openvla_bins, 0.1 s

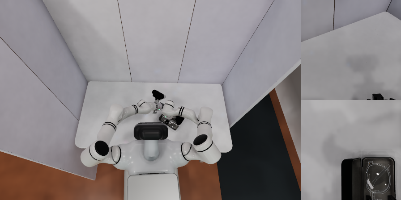R 144 155 1381, 11 34 93, -57 79 -22, 34. L 133 51 1403, 52 4 85, 74 47 -48, 0. Camera 1336, -1 -48 -88

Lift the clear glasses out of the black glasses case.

128 128 128 128 128 128 134 128 128 128 128 128 128 0
